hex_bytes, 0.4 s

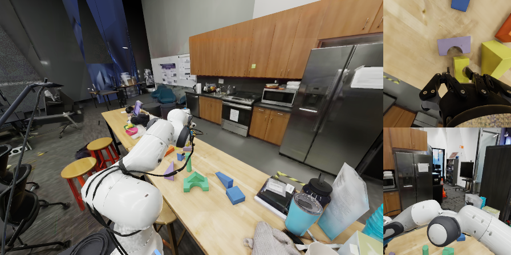R -72 663 1020, 0 100 0, -97 0 24, 53. Camera 688, -2 44 90, 100 5 0

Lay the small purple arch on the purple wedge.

8A67EA61A7FB7F57E4011
